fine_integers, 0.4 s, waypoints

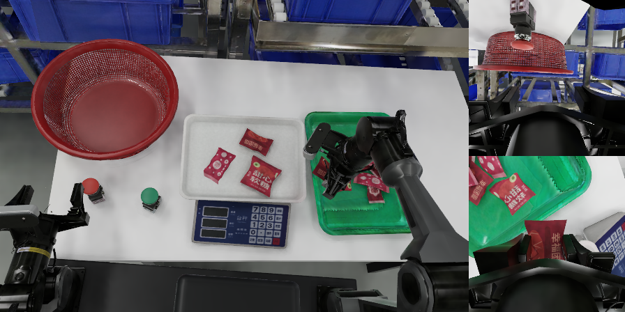R 272 -266 151, 5 0 -100, -88 48 -4, 38. L 174 320 149, 95 12 -30, -14 99 -5, 86. Camera -26 4 857, 41 -6 -91, 7 -99 10
27191,-26638,15136,-15857,26603,-371,3776,17368,31988,14881,-1604,18681,492,8580

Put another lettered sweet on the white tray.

29149,-9639,15568,-16298,25350,-105,3201,17373,31988,14880,-1603,18682,493,8580
